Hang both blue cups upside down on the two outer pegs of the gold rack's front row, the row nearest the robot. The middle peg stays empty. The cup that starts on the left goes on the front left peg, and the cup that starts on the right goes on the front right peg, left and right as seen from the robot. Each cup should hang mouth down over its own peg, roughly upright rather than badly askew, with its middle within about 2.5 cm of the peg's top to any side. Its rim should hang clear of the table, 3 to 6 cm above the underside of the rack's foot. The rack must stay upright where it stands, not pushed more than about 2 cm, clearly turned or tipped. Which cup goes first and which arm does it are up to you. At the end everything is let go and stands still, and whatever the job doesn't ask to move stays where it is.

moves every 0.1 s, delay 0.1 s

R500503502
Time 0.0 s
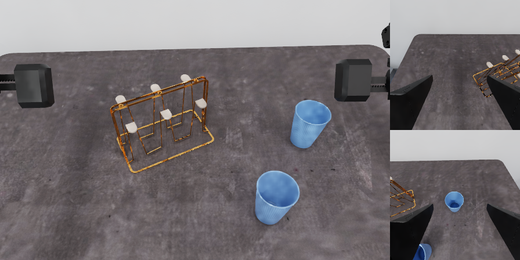C549 R575586357497565576600502503086 L422584353497562578600499504086

R499512507
R497522512
R496532516501499499500
R496541516
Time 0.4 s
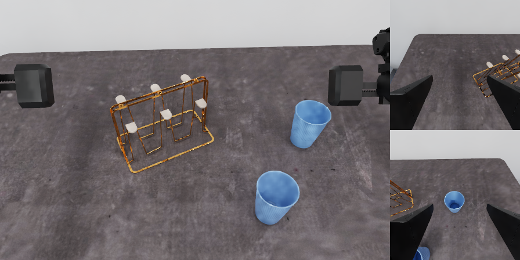C549 R574593360497565576600501503086 L422584353497562578600499504086

R496546515501498500500
R496549511
R496548507501498499500
R496544503
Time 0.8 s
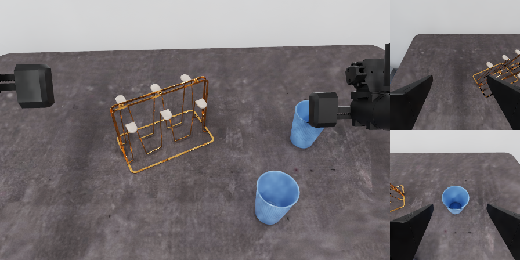C549 R573611365496564577600501505086 L422584353497562578600499504086

R496537499
R497528498
R499517498501499500500
R500506500
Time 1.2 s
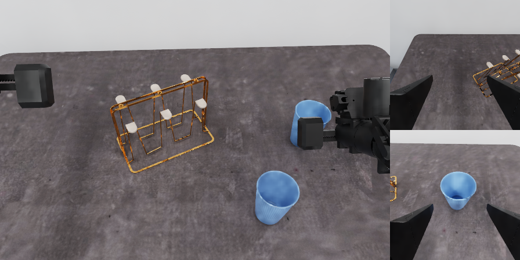C549 R572625364495563577600500506086 L422584353497562578600499504086

hold
hold
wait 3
R499504504
R499508508
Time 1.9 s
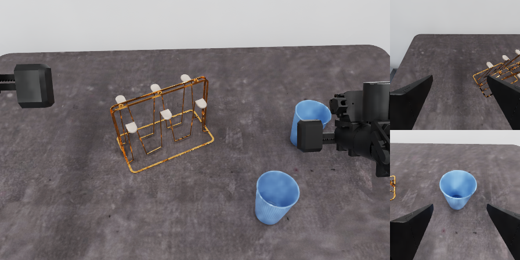C549 R572626365495563578600500506086 L422584353497562578600499504086

R499509511
R499508512
R499509511
R499508510
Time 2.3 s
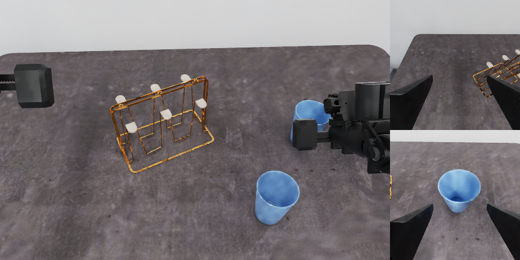C549 R571630368495563578600500506086 L422584353497562578600499504086

R500508510
R499508511
R499509512
R499507510
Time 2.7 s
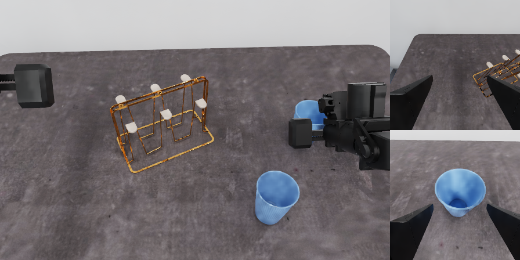C549 R571633373495563577600500506086 L422584353497562578600499504086

R499507510
R499509511
R499509512
R500508510
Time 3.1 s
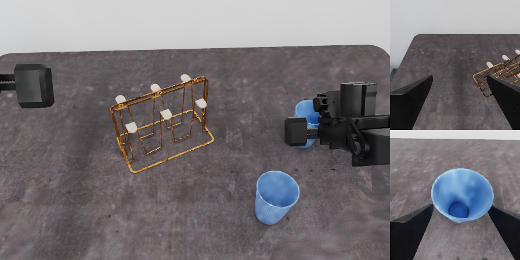C549 R570637377495563577600500507086 L422584353497562578600499504086

R500507510
R499507511
R500507509
R500505508
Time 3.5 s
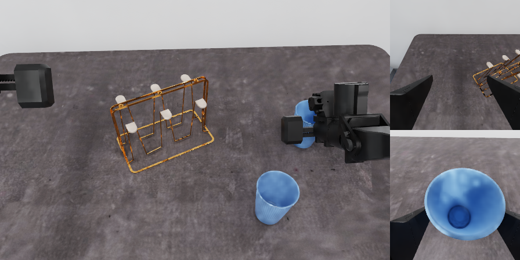C549 R570640381495563577600500507086 L422584353497562578600499504086

R500504504500500500467
R500501502501500500467
R501500500500500500479
R501500500500500500481
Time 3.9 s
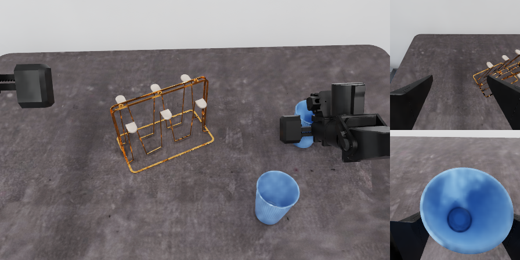C549 R570641382495563578600500507072 L422584353497562578600499504086

R500500500500500500481
R500500500500500500481
R495488498501501504490
R492475496502502508490
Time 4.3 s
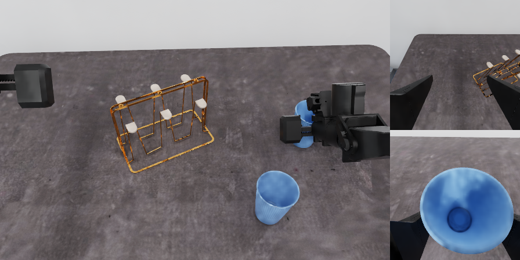C549 R570641382495563578600501507072 L422584353497562578600499504086

R486467494505503513490
R482467493506504517490
R480471492505504520490
R480472492505503520490
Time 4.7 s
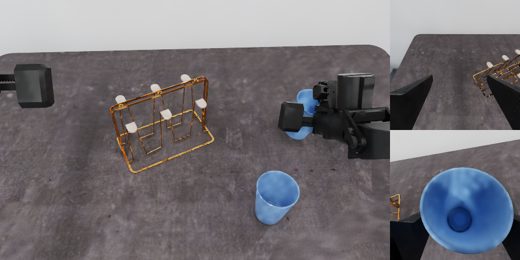C549 R564629380487556582598519502072 L422584353497562578600499504086

R480474492504502520490
R480475492504502520490
R480476492503501520490
R479476492503500520490
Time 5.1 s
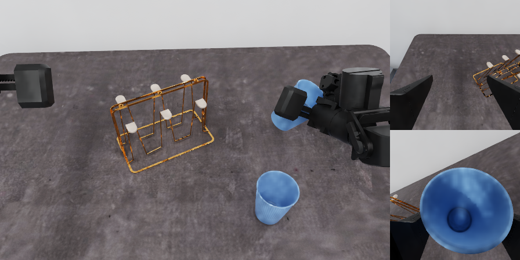C549 R556619377477547585589545500072 L422584353497562578600499504086

R480476492502500521490
R479477491502500521490
R480477491501499521490
R480477491501498520490
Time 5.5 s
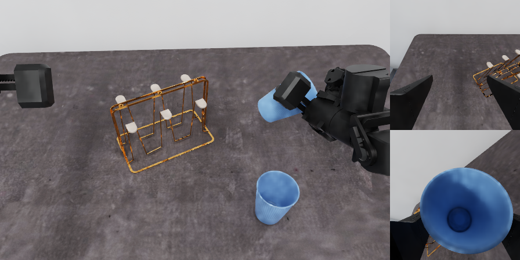C549 R547609373464535587570571501072 L422584353497562578600499504086

R480477492500497520490
R479478491499497520490
R479478491498496521490
R480478491498496521490
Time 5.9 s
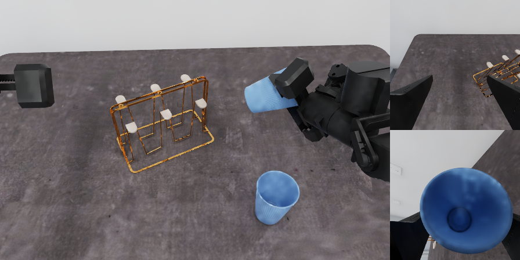C549 R540601371454526585551586502072 L422584353497562578600499504086

R480478491498495520490
R480478491498495519490
R480477491497494519490
R480476491496493519490
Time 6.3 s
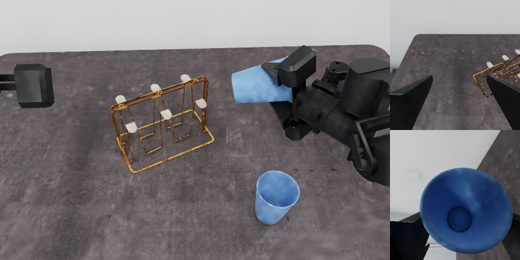C549 R532593367444514582525597500072 L422584353497562578600499504086

R479477491495493519490
R480476491495493519490
R482478492496493516490
R485481493496493513490
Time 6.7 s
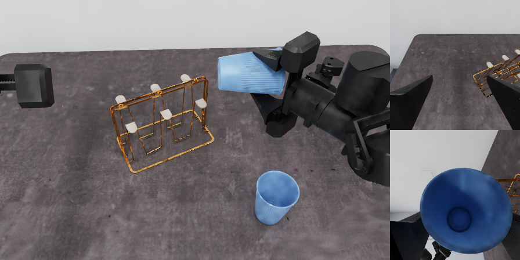C549 R523583363434503575497600494072 L422584353497562578600499504086

R492489496498496507490
R497495498500499503490
hold
hold
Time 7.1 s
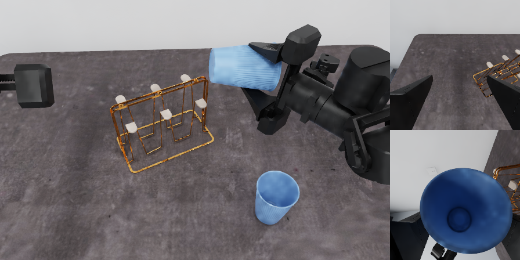C549 R521580362431500573491599492072 L422584353497562578600499504086

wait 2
L502500501500500499500
L506500504502500496500
L513500508504500493500
L521499512505500488500
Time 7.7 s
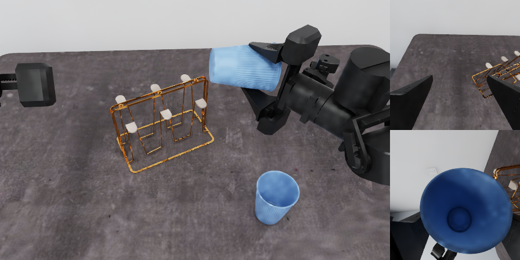C549 R521580362431500573491599492072 L423584354499561579600496504086

L528498514506501484500
L535497515507501481500
L540497515507502479500
L545497513506503476500
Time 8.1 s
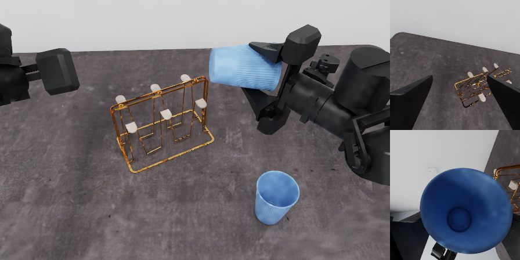C549 R521580362431499573491599492072 L435584359512552584596474502086

L549496510505504473500
L552497506503505471500
L554495502502507470500
L554495498500508470500
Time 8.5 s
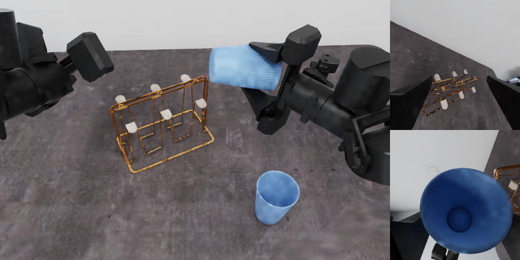C549 R521580362431499573491599492072 L458583363537536586577436494086

L554495493499510471500
L552495488497511472500
L548495484495511473500
L545495481494512475500
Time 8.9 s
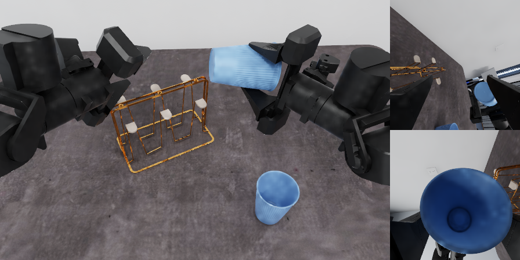C549 R521580362431499573491599492072 L477581360556522580549414489086

L540495480494512477500
L535496480494511480500
L529497480493510483500
L522497483494508487500
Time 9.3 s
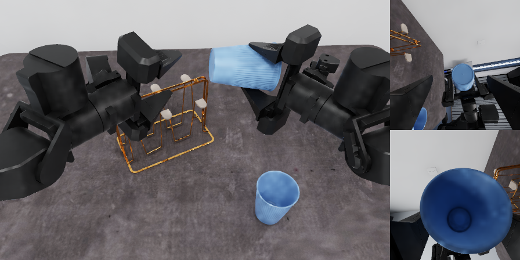C549 R521580362431499573491599492072 L492579352572508569519402492086

L516498487496507491500
L509499492498504495500
L503500497
hold
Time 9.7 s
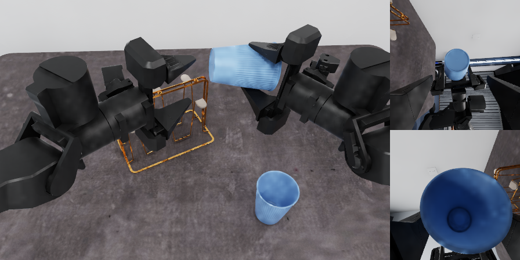C549 R521580362431499573491599492072 L498578348578503563507400496086

hold
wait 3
R496500498 L503501505
R492500494 L506502508500501501500
R490498492 L508503510
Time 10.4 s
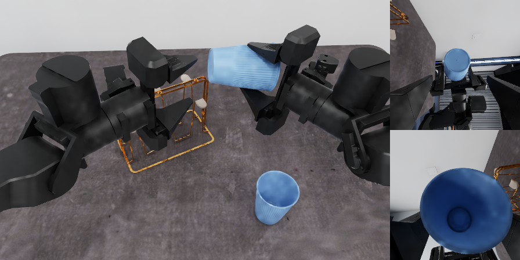C549 R520580362431499573491599492072 L499579349578503563507400496086

R489499491 L510501510
R489498491 L511501510
R492499494 L507500507
R494499495 L507500506
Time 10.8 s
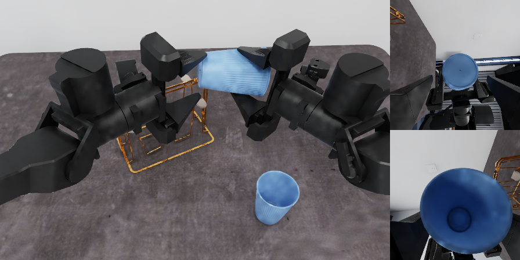C549 R515580358431500572491599492072 L502579353578504562508400496086

R493499494 L508500506
R493499494 L508500507
R494500495 L507500506
R497499497 L504500503500501500460
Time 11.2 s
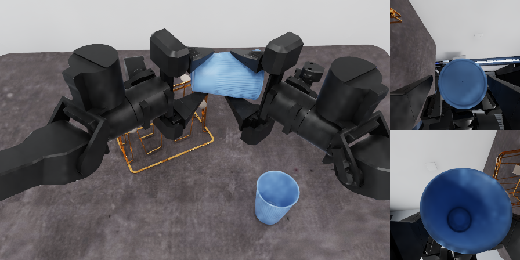C549 R512579356431500572491599492072 L505580355578504562508400496086

L501499500500501500460
L500499499500500500473
L500500500500500500482
L501501500500500500482
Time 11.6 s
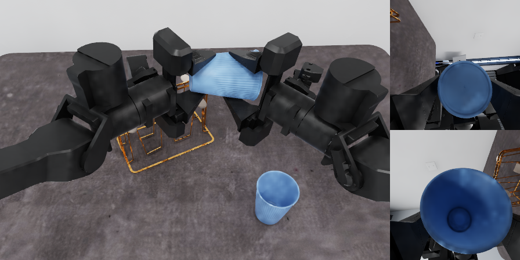C549 R512579355431499573491599492072 L506580356578504562508400496063

L501500499500500500482
R500500500500500500515
R499500500500499500515
R500500500500500500513
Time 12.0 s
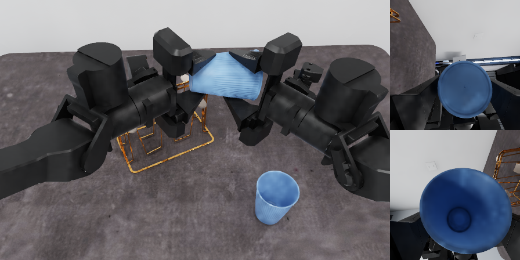C549 R512579355431500573491599492080 L506580356578504562508400496063

hold
hold
hold
hold
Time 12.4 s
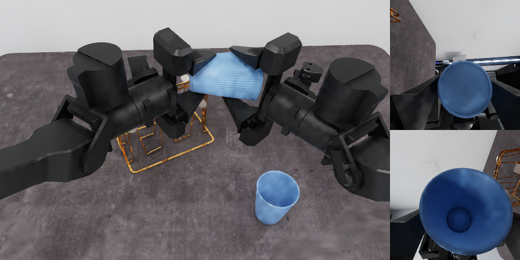C549 R512579355431500573491599492086 L506580356578504562508400496063

hold
R504499496
R507501492
R509500489
R510501489
R511500489
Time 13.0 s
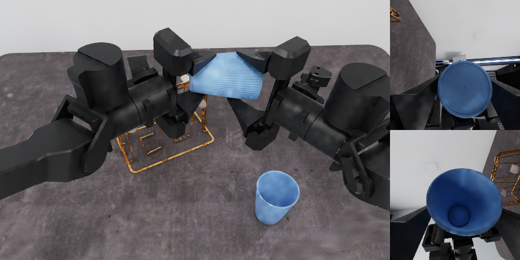C549 R515579352432499573491599492086 L506580356578504562508400496063

R508501491
R508501490502500497500
R510501490504500495500
R510502489505500493500
